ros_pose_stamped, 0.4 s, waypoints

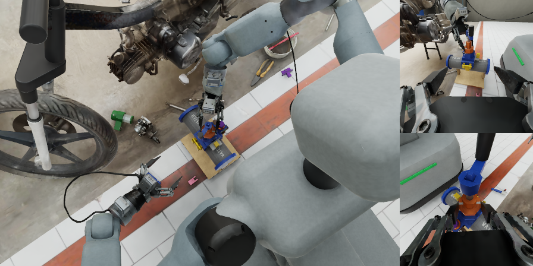R 287 43 250, -55 45 -71, 66 75 -3, 50. L 237 225 299, 24 -91 -35, -96 -27 2, 100. Camera 48 229 1376, 21 -13 -97, -53 -84 0
right_pose: {position: {x: 0.2868, y: 0.0431, z: 0.2499}, orientation: {x: -0.328, y: -0.864, z: -0.121, w: 0.362}}
right_gripper: {position: 0.0499}
left_pose: {position: {x: 0.2374, y: 0.2255, z: 0.2994}, orientation: {x: 0.657, y: -0.492, z: 0.449, w: 0.352}}
left_gripper: {position: 0.1005}

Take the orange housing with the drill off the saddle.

right_pose: {position: {x: 0.2866, y: 0.0424, z: 0.2574}, orientation: {x: -0.296, y: -0.875, z: -0.109, w: 0.368}}
right_gripper: {position: 0.0087}
left_pose: {position: {x: 0.2374, y: 0.2256, z: 0.2993}, orientation: {x: 0.658, y: -0.491, z: 0.449, w: 0.353}}
left_gripper: {position: 0.1013}
